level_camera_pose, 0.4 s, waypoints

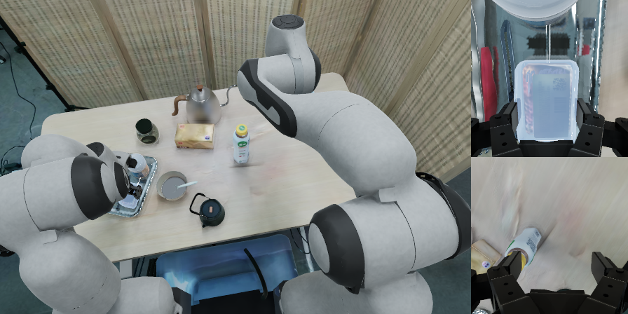R 109 761 571, 0 100 0, 63 0 -77, 70. L -412 1057 418, 0 100 0, 98 0 -21, 54. Camera 1096, -1 88 48, 100 1 0
R527690393500600500563500423070 L397764354500600500598500479054

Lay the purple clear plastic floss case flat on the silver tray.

L397764355500600500598500479068
